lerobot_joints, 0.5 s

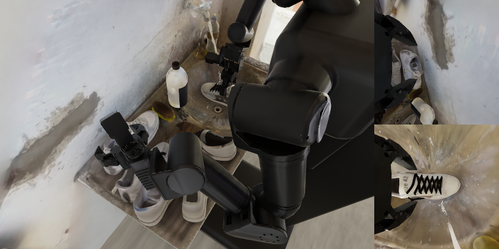R joints 90 -139 -31 -104 -144 8 -35, 264 -263 -23, -9 -7 -99, 2 -100 7, 99. L joints 19 7 28 -153 -16 69 -55, 380 337 267, 79 -20 -57, -24 -97 0, 103. Camera 5 483 887, 30 -43 -85, -82 -57 0
{"right_j1.pos": 89.8, "right_j2.pos": -139.4, "right_j3.pos": -30.6, "right_j4.pos": -103.6, "right_j5.pos": -143.8, "right_j6.pos": 7.8, "right_j7.pos": -35.1, "right_grip.pos": 96, "left_j1.pos": 18.7, "left_j2.pos": 6.7, "left_j3.pos": 28.3, "left_j4.pos": -152.6, "left_j5.pos": -15.9, "left_j6.pos": 68.7, "left_j7.pos": -55.4, "left_grip.pos": 100}

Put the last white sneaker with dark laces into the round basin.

{"right_j1.pos": 75.3, "right_j2.pos": -132.1, "right_j3.pos": -30.7, "right_j4.pos": -118.8, "right_j5.pos": -147.4, "right_j6.pos": 11.2, "right_j7.pos": -43.9, "right_grip.pos": 96, "left_j1.pos": 18.7, "left_j2.pos": 6.7, "left_j3.pos": 28.3, "left_j4.pos": -152.6, "left_j5.pos": -15.9, "left_j6.pos": 68.7, "left_j7.pos": -55.4, "left_grip.pos": 100}
